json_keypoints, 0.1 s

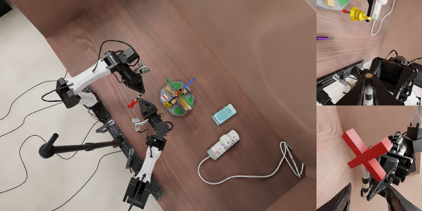R 222 69 278, 0 100 -3, 17 3 98, 40. L 256 108 271, 12 -86 -50, 26 -46 85, 10. Camera 181 -132 1406, 8 12 -99, 81 -58 0
{"right": {"points": [221.9, -51.1, 281.7, 216.6, 67.8, 248.3, 226.8, 69.8, 307.1]}, "left": {"points": [242.3, 211.1, 331.4, 260.2, 101.4, 283.6, 252.4, 115.1, 258.5]}}

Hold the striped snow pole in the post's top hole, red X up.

{"right": {"points": [222.7, -47.5, 279.5, 217.7, 71.2, 245.2, 228.4, 73.6, 304.0]}, "left": {"points": [242.3, 211.0, 331.4, 258.9, 103.6, 279.6, 253.6, 112.8, 262.6]}}
